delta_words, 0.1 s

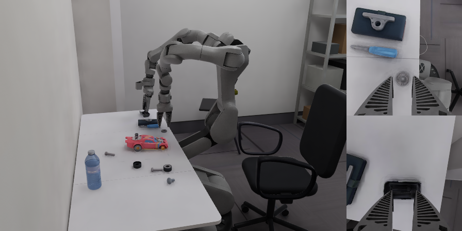R -209 779 2282, -14 99 -6, -41 0 91, 55. L -62 785 1962, -4 99 15, 96 0 27, 50. Camera 829, 0 34 94, 100 0 0

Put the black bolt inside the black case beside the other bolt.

R left 2 down 4 near 1 tipaway 0 close 11 L right 1 down 8 near 2 tipaway 0 open 1
